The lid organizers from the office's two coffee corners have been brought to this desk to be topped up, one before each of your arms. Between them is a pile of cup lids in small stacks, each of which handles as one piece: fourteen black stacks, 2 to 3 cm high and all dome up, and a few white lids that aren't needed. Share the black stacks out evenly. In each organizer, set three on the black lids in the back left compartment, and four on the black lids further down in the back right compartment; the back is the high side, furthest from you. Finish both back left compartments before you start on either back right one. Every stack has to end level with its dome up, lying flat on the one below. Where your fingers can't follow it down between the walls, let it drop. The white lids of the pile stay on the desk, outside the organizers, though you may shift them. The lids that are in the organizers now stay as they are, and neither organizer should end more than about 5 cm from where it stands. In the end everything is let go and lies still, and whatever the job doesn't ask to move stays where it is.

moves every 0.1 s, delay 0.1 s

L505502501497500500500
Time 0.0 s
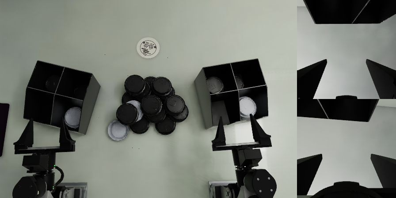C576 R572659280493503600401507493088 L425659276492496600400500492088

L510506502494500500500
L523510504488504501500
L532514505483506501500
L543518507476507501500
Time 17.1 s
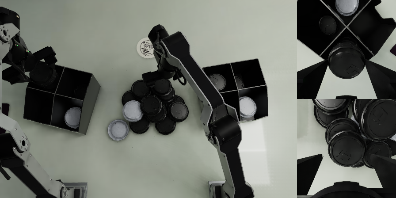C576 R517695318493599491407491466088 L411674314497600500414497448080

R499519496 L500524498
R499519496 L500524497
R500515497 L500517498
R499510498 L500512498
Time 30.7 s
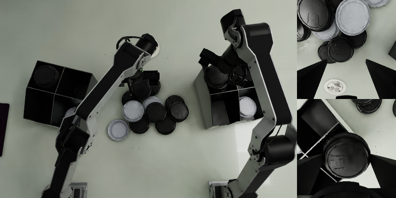C576 R566672314501600499416501554082 L492695312497600502400497498087

R514503501501503500490 L510515497499502500500
R508501500 L506509498
R505500500 L503504498
R503499501 L502502498
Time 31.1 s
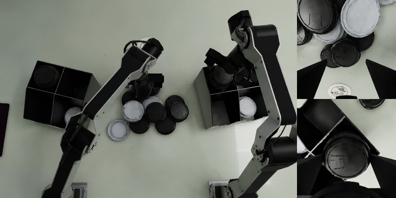C576 R567673314501600499417501556082 L493698312497600502400497499087

R503499501 L502501498
R503499501 L502501498
R503499501 L502501498
R503499500 L501501499
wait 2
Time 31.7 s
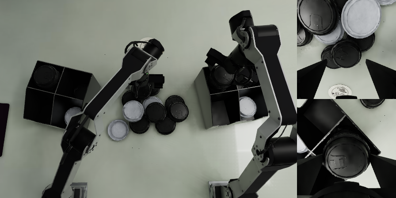C576 R568673314501600500417501556082 L494698311496600501400496499087

hold
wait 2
R500505500 L500507500
R500510500 L500514500
R500514499 L499519499
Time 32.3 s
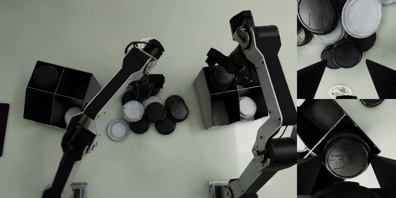C576 R568675314501600500417500556082 L494701311497600502400497499087

R500514498 L498519498
R500511498 L498515498
R500508499 L499511499
R500504499 L500506500
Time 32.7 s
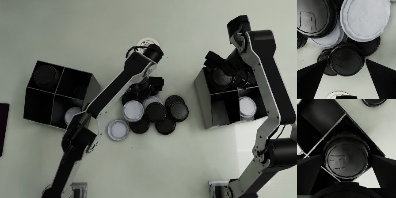C576 R568678314501600500417501556082 L494706311497600501400497499087

L499503500
hold
hold
hold
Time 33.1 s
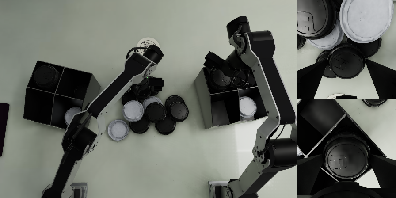C576 R568679314501600500417501556082 L494707311496600501400496499087

hold
R500500500500500500514 L500499500500500500484
R500499500500500500507 L500499500500500500484
R498493499499500500505 L500491500500500500489
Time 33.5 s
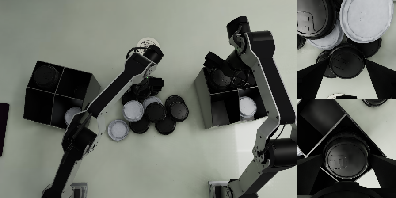C576 R568679314501600500417501556087 L494707311496600501400496499082

R497486499 L500484500500500500490
R486482495500501500500 L499469501501499500490
R475482491501502500500 L498458502
R458491483500502500500 L485449503502494499490
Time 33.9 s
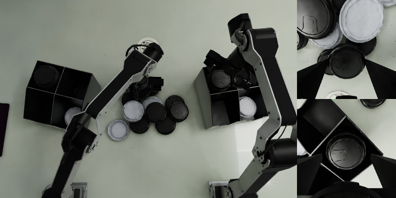C576 R566674312501600499419501559087 L493699310495600499400495499082

R446498479500501500500 L473445503502490499490
R438508474500501500500 L455444504502485499490
R435512473500501500500 L446444505502483499490
R437521472499500500500 L437449504504481498490
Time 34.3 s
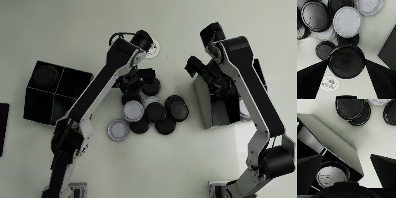C576 R547675304501600500424501565087 L480680309495600499402495483082

R439528473499500500500 L434454503505481497490
R444533473499501500500 L430465501504482498490
R448534474499501499500 L429474500503482499490
R455532476498500499500 L435483499501485500490
